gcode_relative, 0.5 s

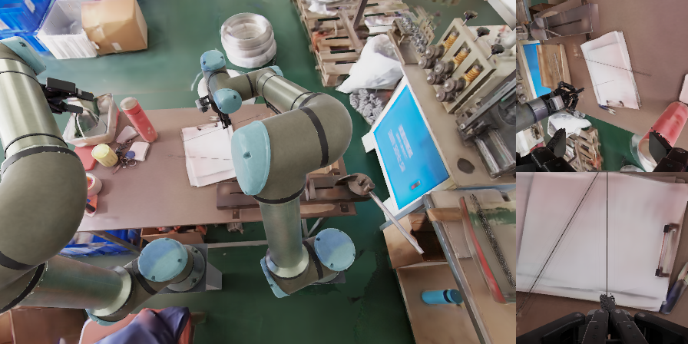R 536 83 117, 0 1 -100, 94 35 0, 1. L 427 459 381, 26 -66 -70, 11 74 -66, 88. Camera -118 -20 935, 46 -2 -89, -6 -100 0

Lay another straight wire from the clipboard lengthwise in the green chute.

T1 G91 G1 X-42.5 Y-138.9 Z41.4 A-1.7 B-0.9 C5.5 S0.2
